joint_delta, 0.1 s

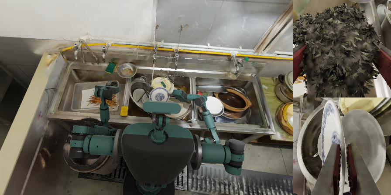R joints 147 -94 67 83 47 -69 -143, 496 -108 248, 34 78 -53, 3 -57 -82, 5. L joints -127 -109 107 -130 19 109 1, 492 341 313, 61 -11 -78, -10 -99 5, 60. Camera -175 50 1464, 46 2 -89, 7 -100 2

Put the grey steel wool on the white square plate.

R496500502493506508489495 L499547410510468476503494
